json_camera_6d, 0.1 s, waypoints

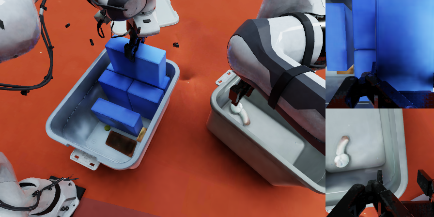R 257 -34 566, 8 56 83, -80 53 -28, 56. L -102 -211 666, -19 38 91, 39 -82 42, 71. Camera 855, 0 -46 -89
{"right": {"position": [0.257, -0.034, 0.566], "rotation": [0.595, 0.639, -0.487, -0.800, 0.530, -0.282], "gripper": 0.056}, "left": {"position": [-0.102, -0.211, 0.666], "rotation": [-0.900, -0.436, -0.006, 0.393, -0.817, 0.422], "gripper": 0.071}}

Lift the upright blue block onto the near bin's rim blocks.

{"right": {"position": [0.237, -0.026, 0.559], "rotation": [0.618, 0.605, -0.502, -0.779, 0.555, -0.291], "gripper": 0.056}, "left": {"position": [-0.097, -0.210, 0.679], "rotation": [-0.896, -0.445, 0.001, 0.404, -0.812, 0.420], "gripper": 0.031}}
